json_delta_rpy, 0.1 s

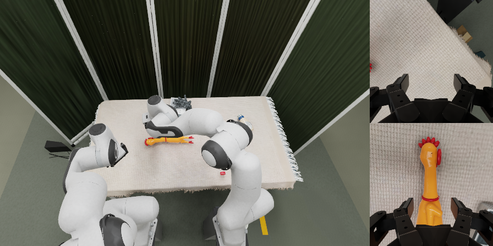R 503 150 142, 3 -1 -100, 99 14 3, 58. L 285 369 207, 0 0 -100, -76 65 0, 71. Camera -148 38 1245, 54 -4 -84, -3 -100 3

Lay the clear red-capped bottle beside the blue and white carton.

{"right": {"position": {"x": 0.2, "y": 0.3, "z": -0.9}, "grip": 0.68}}
